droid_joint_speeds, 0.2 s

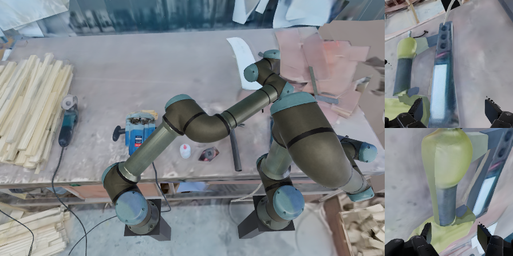R joints 7 -97 144 -127 -46 -63, 355 -537 102, 68 22 -70, 20 86 47, 68. L joints 34 -30 29 -84 -116 -35, 486 -372 134, -42 -16 -89, 26 92 -29, 88. Camera -188 49 1080, 53 1 -85, -3 -100 -3

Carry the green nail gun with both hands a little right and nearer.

[0.00, 0.00, 0.00, 0.00, 0.00, 0.00, 0.23, -0.11, 0.26, -0.19, -0.01, -0.07, -0.13, 0.00]
